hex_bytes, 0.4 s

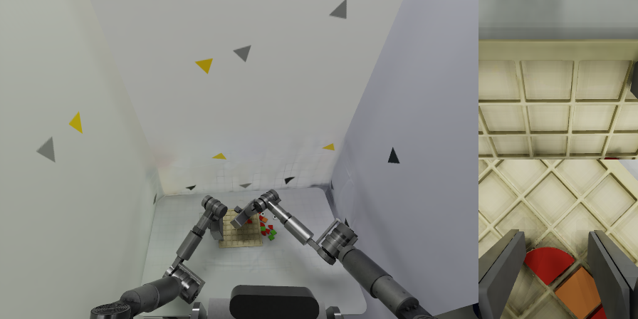R -19 1228 636, -31 91 28, 66 -1 75, 33. L -106 1244 570, 14 99 1, -6 0 100, 80. Camera 1262, -1 76 65, 100 1 0

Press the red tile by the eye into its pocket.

7FD8058027FD7F67FDA6C800800800800800800000
